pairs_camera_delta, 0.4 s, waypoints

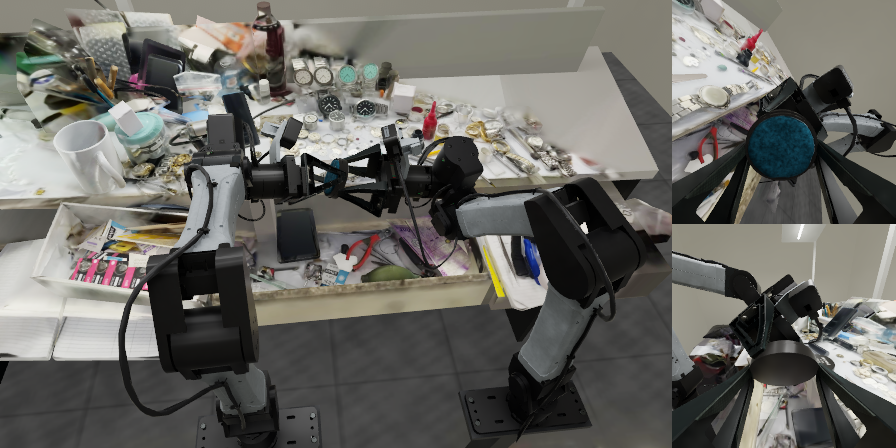R 16 -78 767, -99 -3 -11, -5 -76 65, 67. L -9 -75 762, 93 -6 36, 35 -9 -93, 68. Camera 812, 0 -64 -77

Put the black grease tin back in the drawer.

R: position x=+0 y=+0 z=+0 rotation rx=+0.1 ry=+0.0 rz=+0.0 grip=+20 | L: rotation rx=+0.2 ry=-0.3 rz=+0.1 grip=-41
